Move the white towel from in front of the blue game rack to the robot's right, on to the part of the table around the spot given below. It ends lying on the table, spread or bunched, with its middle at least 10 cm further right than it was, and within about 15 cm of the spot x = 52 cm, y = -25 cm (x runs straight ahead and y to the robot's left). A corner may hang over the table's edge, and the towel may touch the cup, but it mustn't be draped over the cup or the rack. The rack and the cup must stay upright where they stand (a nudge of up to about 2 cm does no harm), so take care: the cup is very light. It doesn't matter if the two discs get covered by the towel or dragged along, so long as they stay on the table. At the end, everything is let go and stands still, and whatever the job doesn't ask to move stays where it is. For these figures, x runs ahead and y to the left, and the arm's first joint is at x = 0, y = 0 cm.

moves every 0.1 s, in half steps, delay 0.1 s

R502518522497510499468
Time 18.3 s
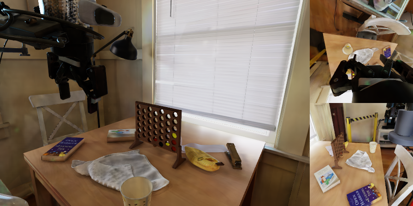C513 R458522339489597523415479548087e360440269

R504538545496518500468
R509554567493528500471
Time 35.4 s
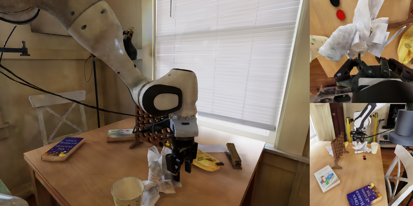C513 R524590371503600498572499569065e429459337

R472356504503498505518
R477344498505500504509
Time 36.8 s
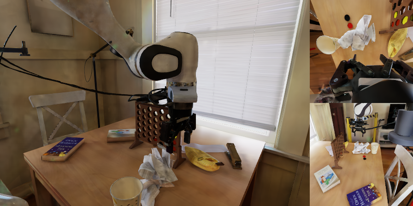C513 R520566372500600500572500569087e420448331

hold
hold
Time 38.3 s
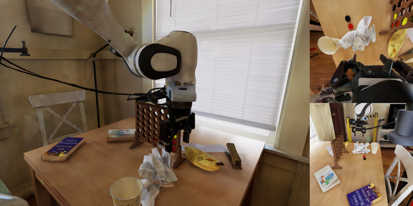C513 R519566372499600500572500570086e420448330

R439496451504498495460
R425490441505498492462
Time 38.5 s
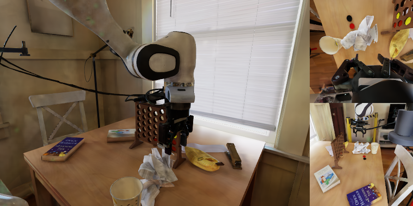C513 R517567370499600500572501570070e419447329

R417488436506498491472
R433486453507498493481
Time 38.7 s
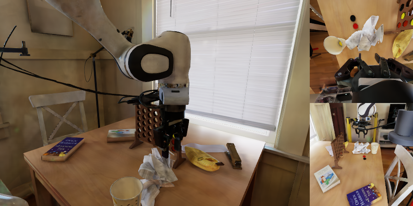C513 R513567366500600500572500570051e416444326

R431488454507500493491
R428488453506498491500
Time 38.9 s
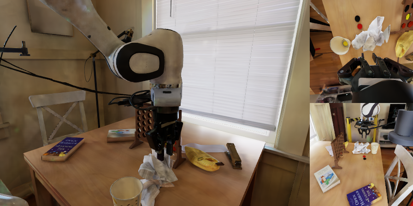C513 R508566361500600501572499570037e412440322

R423490445508498490500
R437492459506498491500
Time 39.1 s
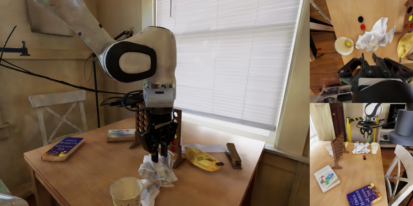C513 R503566358502600502571498570037e408438318

R433490457507500493500
R432488455508500490500
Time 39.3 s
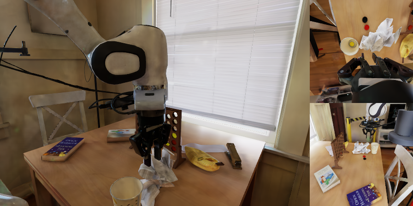C513 R498565354503600502571496570037e404436314

R425490448508500490500
R441490462507500493500
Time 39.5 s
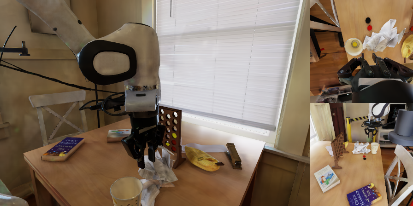C513 R494565350504600503571495571037e401434310

R437490459509500492500
R435492456509500492500
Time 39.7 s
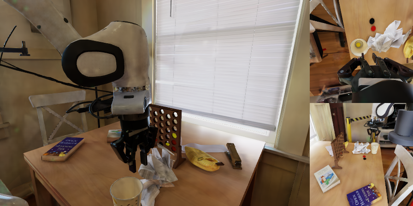C513 R489565347505600504570494571037e397433305

R430494449509500492500
R445494457509502492500
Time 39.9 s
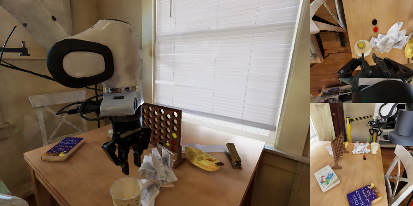C513 R484565344505600504570493571037e393432301

R453504463509502492500
R462512469507502493500
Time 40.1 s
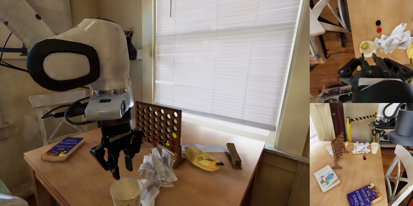C513 R480565340506600505570492571037e389431297

R467520474506502494500
R473522476504502495500
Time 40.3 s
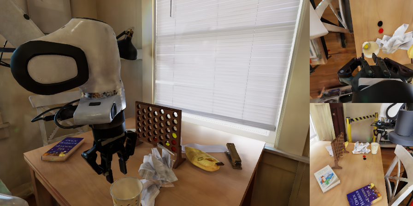C513 R476566338507600506570491571037e386431295

R485514483
R495514489
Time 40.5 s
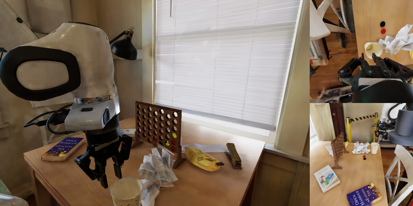C513 R474568337507600506570490571037e385431294

R503514493
R507516496
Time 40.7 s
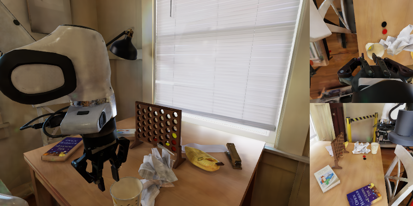C513 R473569336507600507570490571037e385431293

R508518495
R511522495
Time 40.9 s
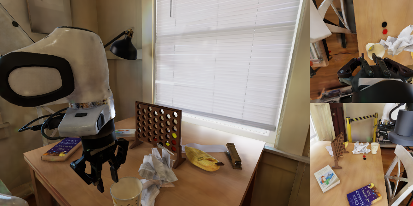C513 R472570336508599507570490571037e385431293

R511524495
R512524497
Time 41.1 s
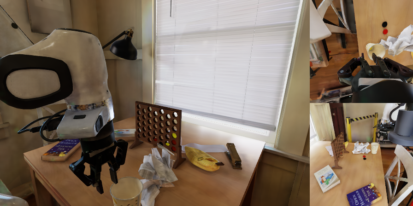C513 R472571336508599507570489571037e386431294

R513518499
R514514500
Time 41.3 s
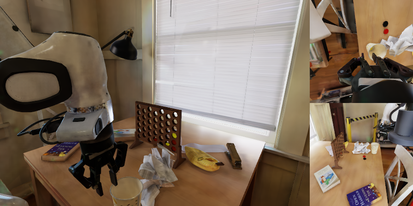C513 R472572336508599507570489571037e386431294

R514510500
R514508500
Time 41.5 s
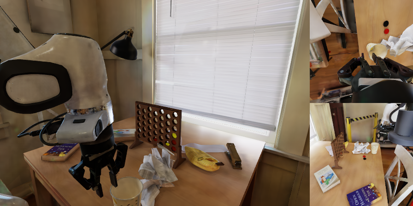C513 R472573335508599507570489571037e387431295

R513508501
R513506501
